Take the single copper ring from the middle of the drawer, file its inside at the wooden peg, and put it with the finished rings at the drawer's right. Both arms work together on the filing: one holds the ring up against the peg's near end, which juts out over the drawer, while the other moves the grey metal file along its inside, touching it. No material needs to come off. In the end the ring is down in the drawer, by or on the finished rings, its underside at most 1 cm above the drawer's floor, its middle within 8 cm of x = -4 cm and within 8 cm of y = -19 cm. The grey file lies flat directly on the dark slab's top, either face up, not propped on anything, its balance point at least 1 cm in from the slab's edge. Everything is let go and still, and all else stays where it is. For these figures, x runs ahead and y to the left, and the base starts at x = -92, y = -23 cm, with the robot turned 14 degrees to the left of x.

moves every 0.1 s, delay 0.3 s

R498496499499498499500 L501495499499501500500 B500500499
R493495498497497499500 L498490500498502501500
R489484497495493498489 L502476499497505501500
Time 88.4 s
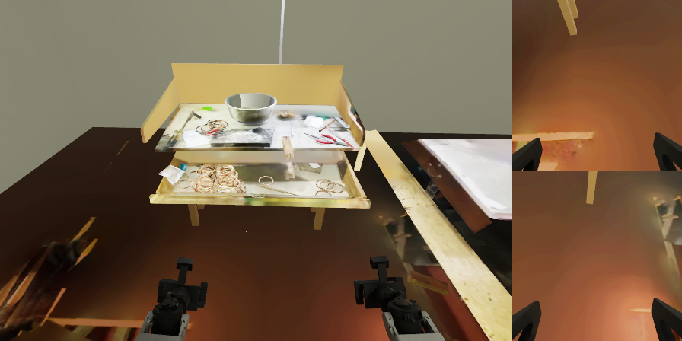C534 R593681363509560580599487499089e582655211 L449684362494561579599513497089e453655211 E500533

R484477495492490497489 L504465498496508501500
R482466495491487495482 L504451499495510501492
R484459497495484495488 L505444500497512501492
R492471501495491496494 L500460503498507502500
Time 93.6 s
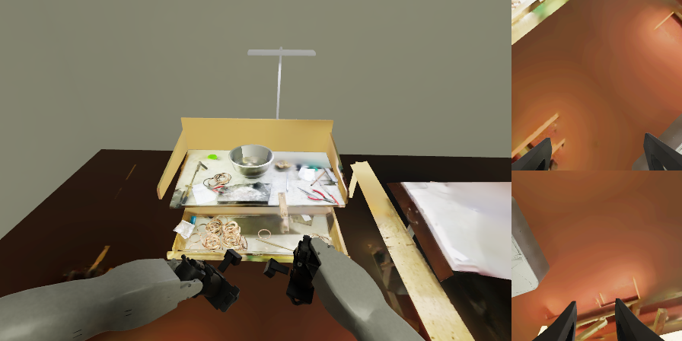C534 R527678351491599504535499594031e586645257 L478678357535587535572499431074e380592274 E500533

R498499501
R498499500
R498499500
R498499500
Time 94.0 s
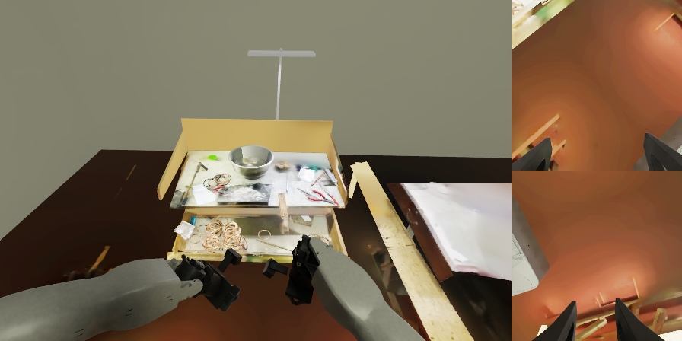C534 R527678351491599504535499594031e586645257 L478678358535587536572499431074e380592274 E500533

R498499500
hold
hold
hold
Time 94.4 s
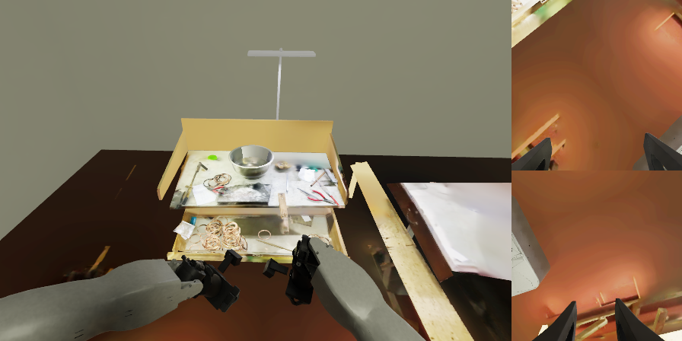C534 R527678351491600504535500593031e586644258 L478679357535587536572499431074e380592275 E500533

B505500500
B510500500
B515500500
B518500500
L500498501 B519500500
L500498501 B520500500
B520500500
B520500500
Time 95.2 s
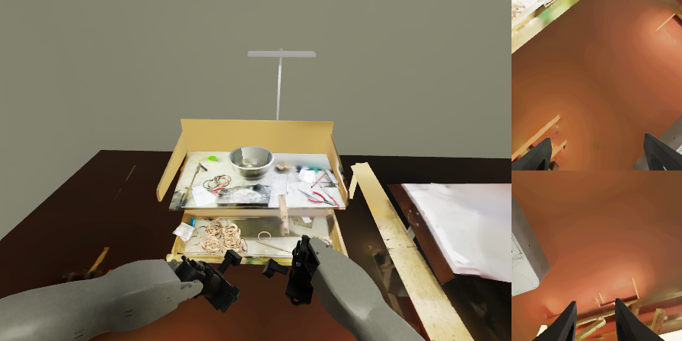C534 R527678351491600504535500594031e586644258 L479679357535587536572499431074e381592274 E500533

B520500500
B520500500
B519500500
B519500500
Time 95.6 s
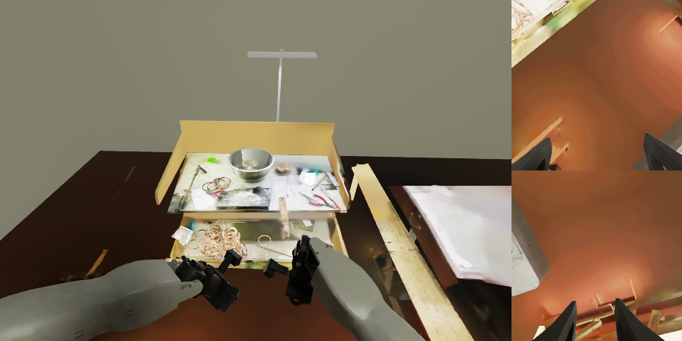C535 R531680349491600504535500594031e591646256 L482681355534587536573499432074e385594271 E500533

B519500500
B520500500
B520500500
B520500500
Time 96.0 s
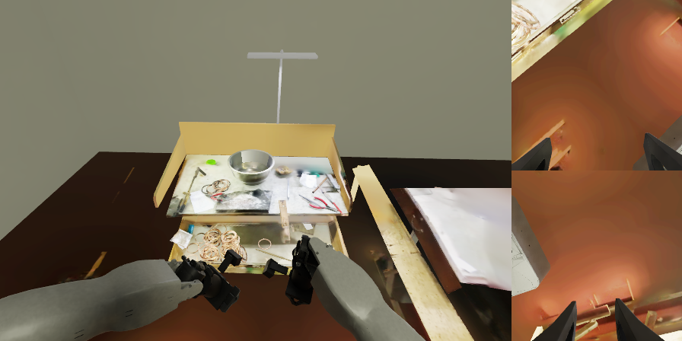C535 R528680348491600504535500594031e588646255 L480681355535587536573499431074e382595272 E500533

B520500500
B519500500
B519500500
B519500500
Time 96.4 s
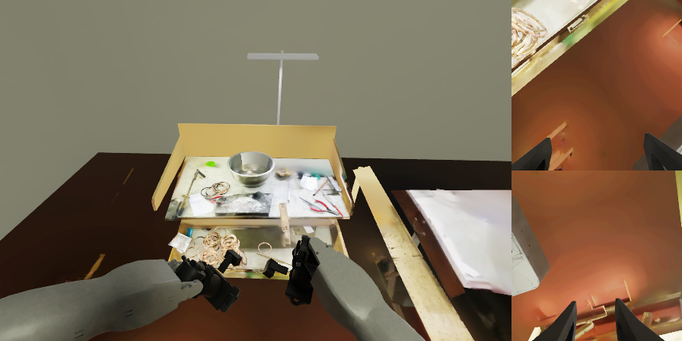C534 R530677354491600504535500594031e589643260 L481678360534587536573499431074e384592276 E500533

B520500500
B520500500
B520500500
B520500500
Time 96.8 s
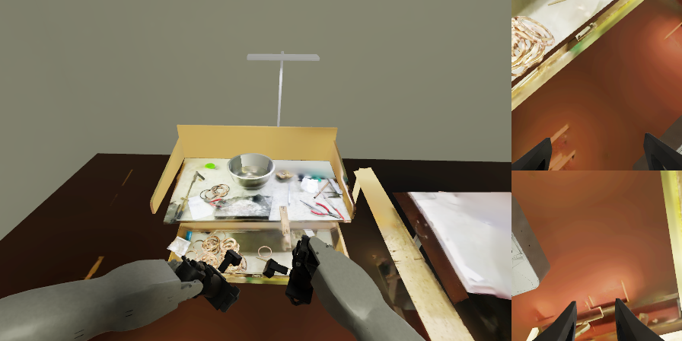C534 R526678350491600504534500594031e587644257 L477679356534587536574499432074e381592271 E500533

B520500500
B519500500
B519500500
B519500500
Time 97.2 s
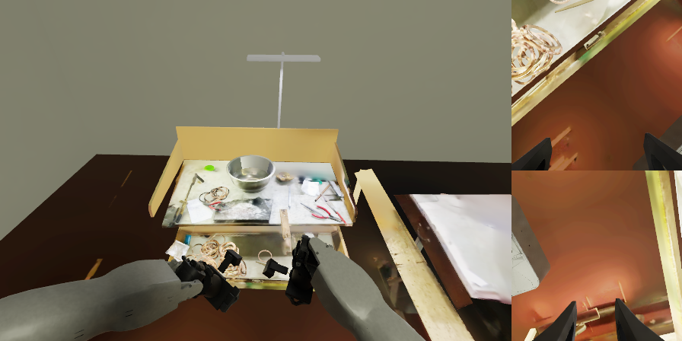C534 R530677350491600504534500594031e591643257 L482678355534587536574499432074e385591271 E500533

B520500500
B520500500
B520500500
B520500500
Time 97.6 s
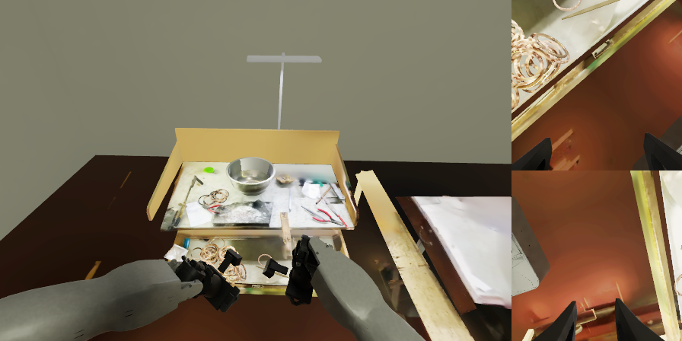C534 R528679351491600504535500594031e588646258 L479680357534587536573499432074e382594273 E500533

B520500500
B519500500
B519500500
B519500500
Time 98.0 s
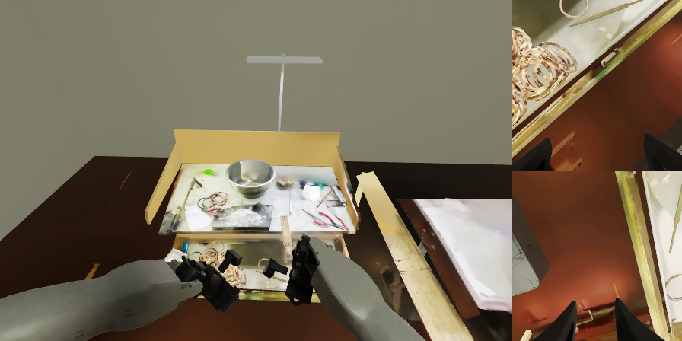C534 R529680351491600504535500594031e589646258 L480681357534587536573499432074e384594273 E500533

B520500500
B520500500
B520500500
B520500500
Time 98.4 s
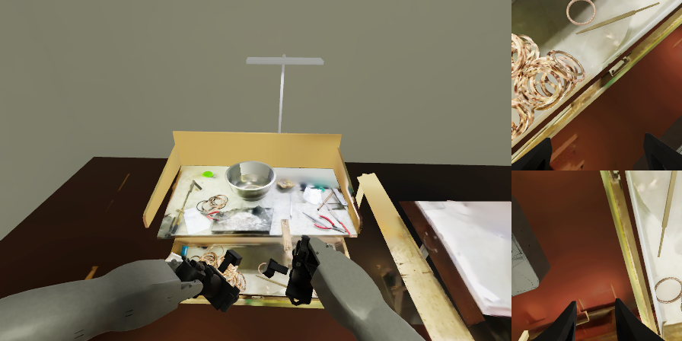C534 R528677352491600504535500594031e587643259 L479678358534587536573499431074e382591275 E500533

B520500500
B520500500
B519500500
B519500500
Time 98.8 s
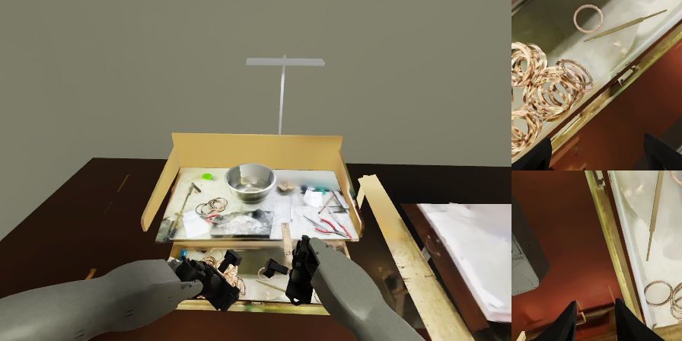C534 R530677347491600504534500594031e590643254 L482677353534587536573499432074e385591269 E500533

B519500500
B520500500
B520500500
B520500500
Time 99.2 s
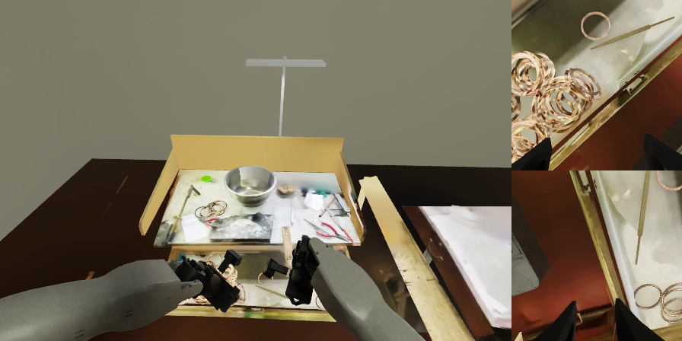C534 R530677351491600504534500594031e590644259 L481678357534587536573499432074e385592273 E500533

B520500500
B520500500
B520500500
B519500500
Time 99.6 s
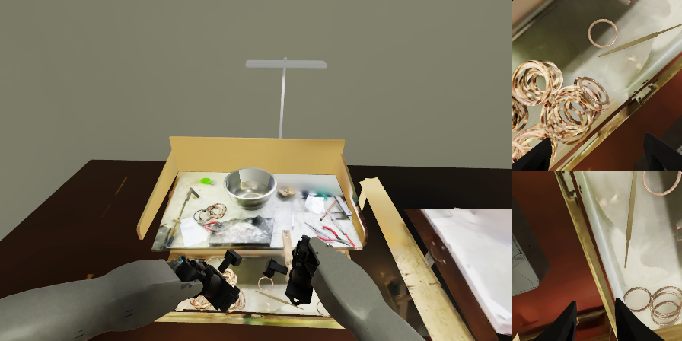C533 R526673351491600504534500594031e586639258 L477674356534587536573499432074e380587272 E500533

B519500500
B519500500
B519500500
B520500500
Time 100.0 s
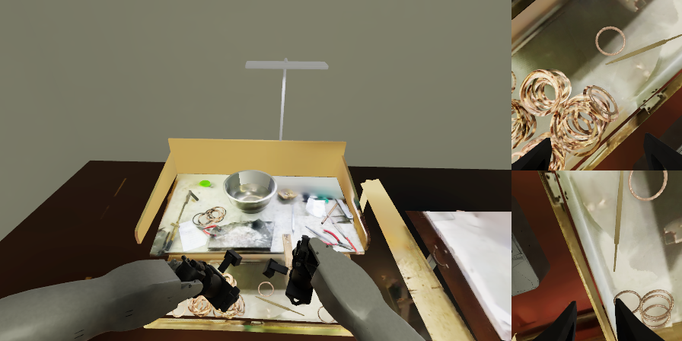C534 R528678351491600504535500594031e588644258 L479679357534587536573499432074e382592273 E500533

B520500500
B520500500
B520500500
B520500500
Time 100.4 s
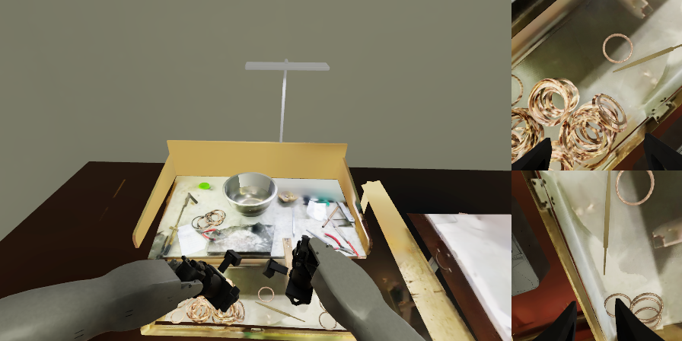C534 R529678353491600504534500594031e589644260 L480679359534587536573499432074e384592275 E500533

B520500500
B520500500
B519500500
B514500500
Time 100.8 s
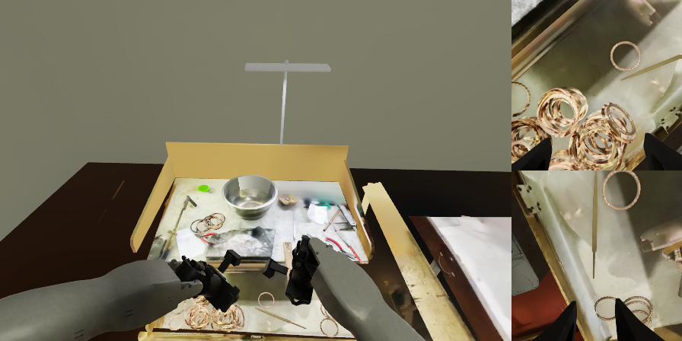C534 R529677348491600504535500594031e589644254 L481678354534587536573499432074e383592270 E500533

B509500500
B505500500
hold
hold
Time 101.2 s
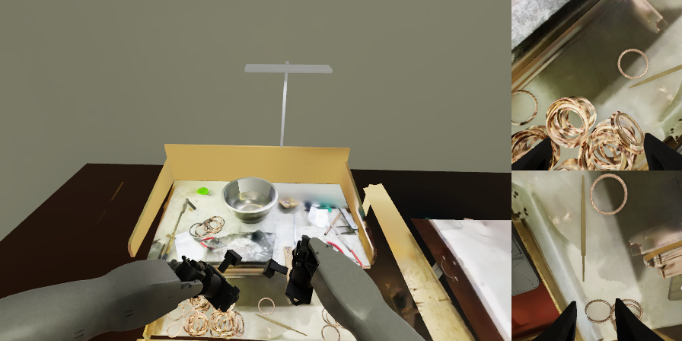C534 R531680349491600504534500594031e592646257 L482680355534587536574499432074e386594270 E500533

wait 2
R499503499
R499507498
R496519495499501498500
R493530490498501497500e476510484
R492537487497501497500e471512480
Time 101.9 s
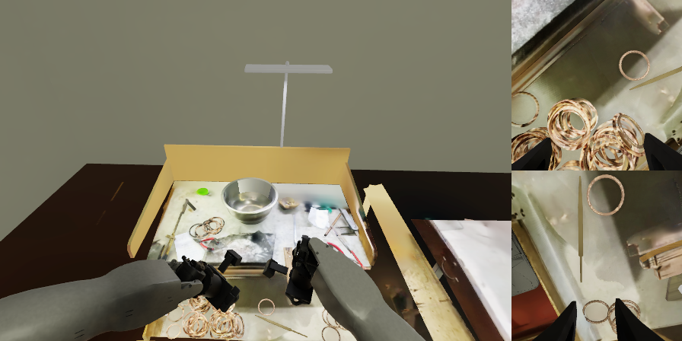C534 R530681350491600504534499594031e590647257 L481681355534587536574499432074e385594271 E500533

R488537484497500498500
R490531487498500498500
R495518493e477506487
R496514495499500499500e474505486
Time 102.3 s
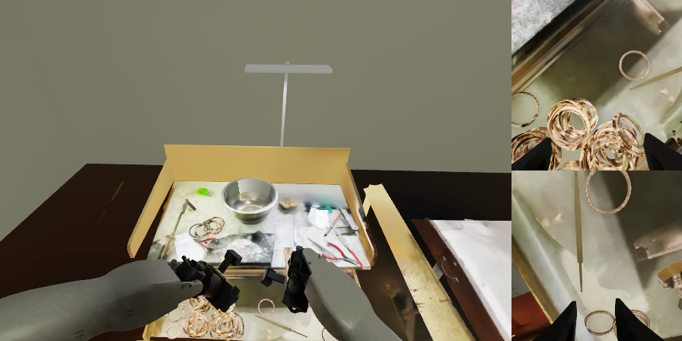C534 R529691348495600503537499593031e583650252 L481681355534587536574499432074e385594271 E500533

R492514493498501500500
R490515491
R495513493499500499500e478503488
R498510495e475503487
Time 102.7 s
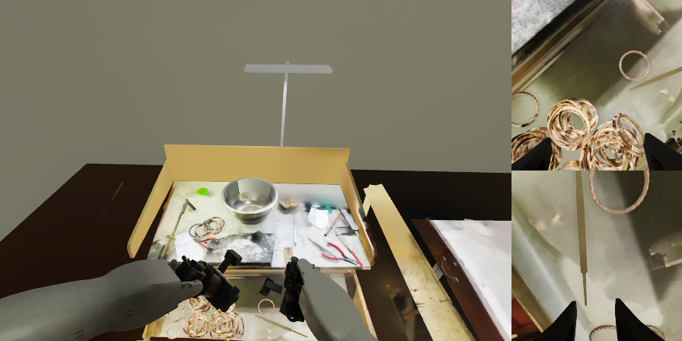C534 R528699347498600502538499593031e576652248 L481681355534587536574499432074e385594271 E500533

R492509493499500500500
R491508493
R496507496e483500493
R499508496499500499500e481500492
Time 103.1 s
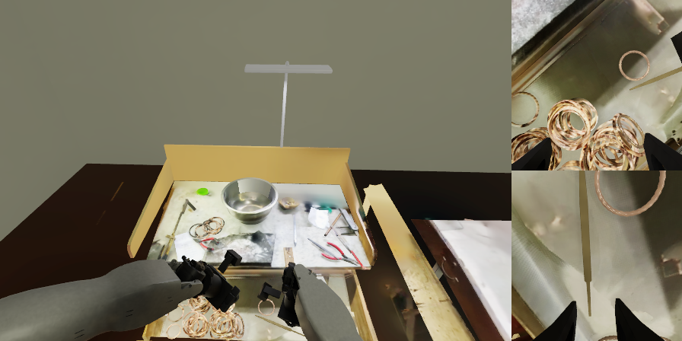C534 R528704345499600501538499592031e569653245 L481681355534587536574499432074e385594271 E500533

R495506495
R493503495
R497500498
hold
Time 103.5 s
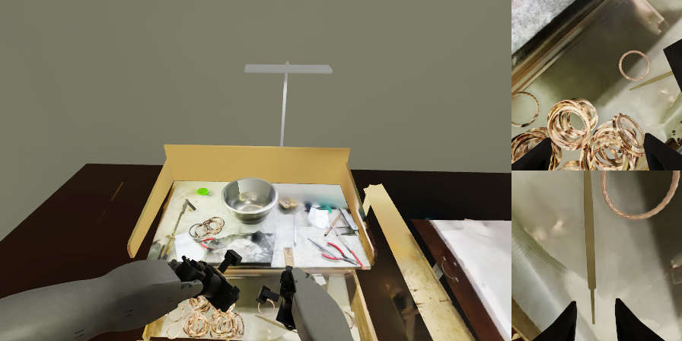C534 R527707344500600500538500592031e564654242 L481681355534587536574499432074e385594271 E500533

hold
R500503499
R500507499
R501513500500499500500
R501516500
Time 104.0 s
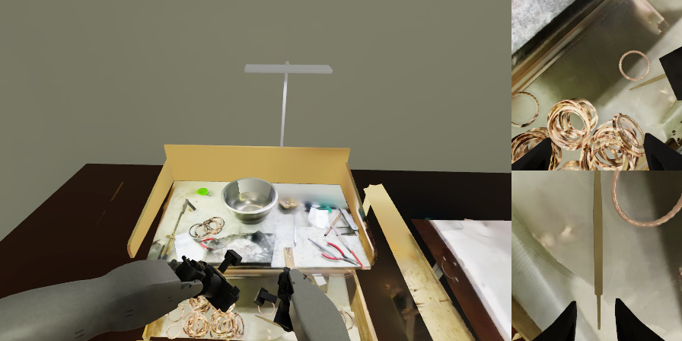C534 R526707344500600500538500593031e563654242 L481681355534587536574499432074e385594271 E500533

R501513500499499500496e489498497
R501509500e489498498
R497504500
R497502499
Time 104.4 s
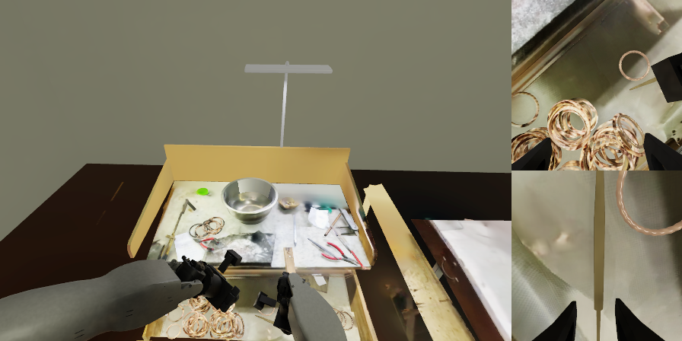C534 R526712344500600500536500593031e562654242 L481681355534587536574499432074e385594271 E500533

R499503499
R499503499
R499504499
R499504499
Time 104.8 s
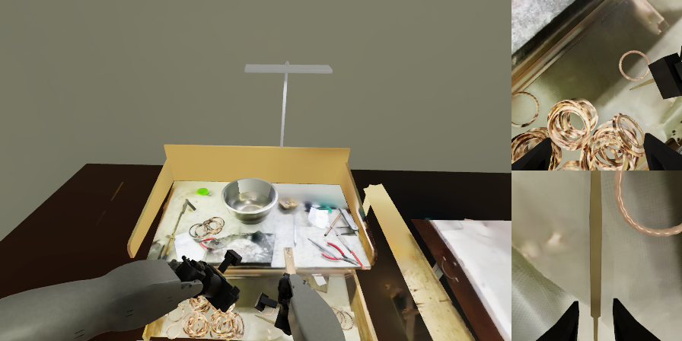C534 R527714344500600500536500593028e559654241 L481681355534587536574499432074e385594271 E500533

R499504499500500500473
R499504499500500500473
R502501500502500499487
R502500501502500499494
R502501501502500499494
R502501501501500499494
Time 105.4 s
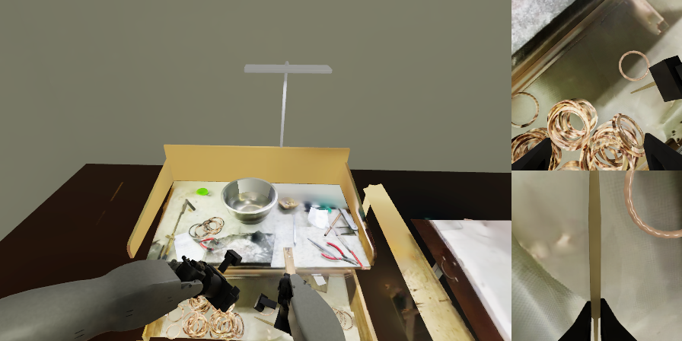C534 R526714343499600498536502593008e559654241 L481681355534587536574499432074e385594271 E500533

R502499501
R502497500
R508491500501499500494
R513487498501497501494
R524482500501494503494 L503501500
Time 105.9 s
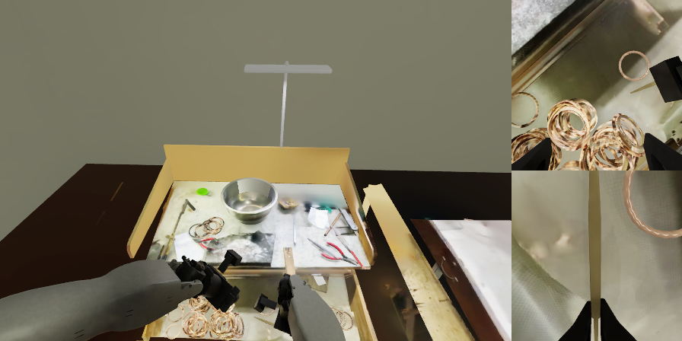C534 R526714343499600499536501593008e560654240 L481681355534587536574499432074e385595271 E500533

R533480501501493504494 L507504500
R529486502501496503494 L507503500e505508500
R531489503501495503494 L513508499500499501500e510513502
R531487502501492505494 L518514497499497501500
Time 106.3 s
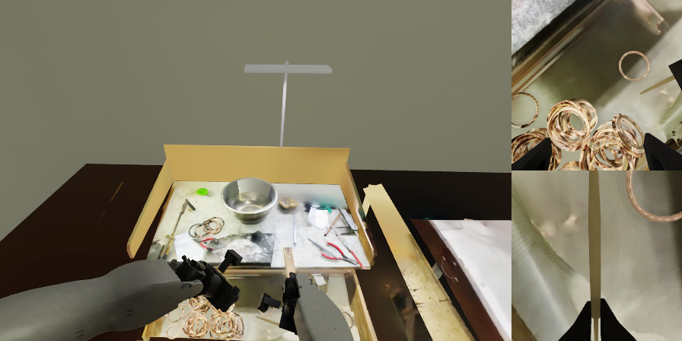C534 R530709343496600500529501596008e564655239 L482681356534587536574499432074e386595271 E500533

R531487501501492505494 L521514497
R536488505501493504494e539497502 L528517495498498501500
R539489506501492504494e543495505 L529520499499496502500
R540488508502492503494 L531520498499497501500
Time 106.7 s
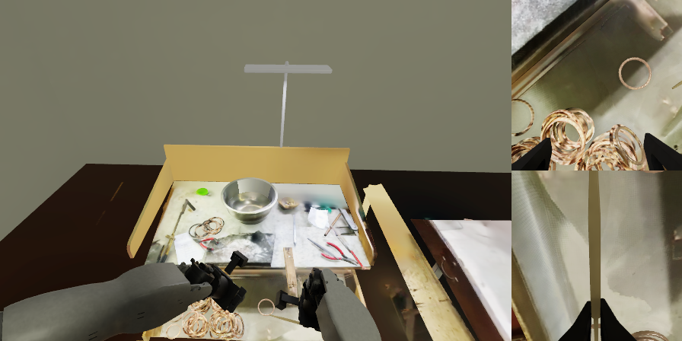C534 R542704344488599501518501598008e574655238 L488685356533587537575500434074e391600273 E500533

R535487511503494503494 L533520498499498500500
R526488510502495503494 L528521501499497501500
R518491507501495502494e528492508 L522519503499497501500
R512493506501497501494e527492508 L517511501
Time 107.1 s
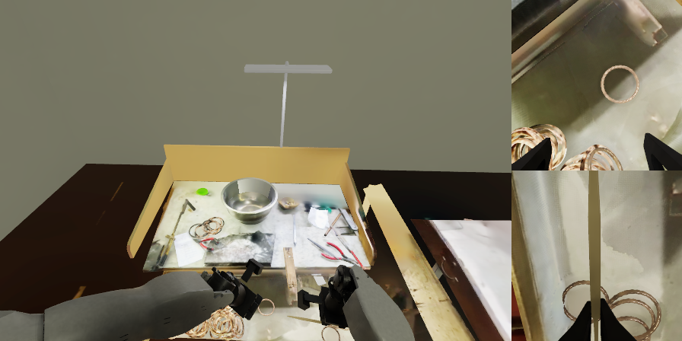C534 R554702344482598499509502600008e586654239 L497693355529588538578502437074e398607276 E500533

R515494506501498499494 L513509502
R514495507 L510509505
R508495505501500501494 L506510505500498500500
R505496504e517493505 L507508502
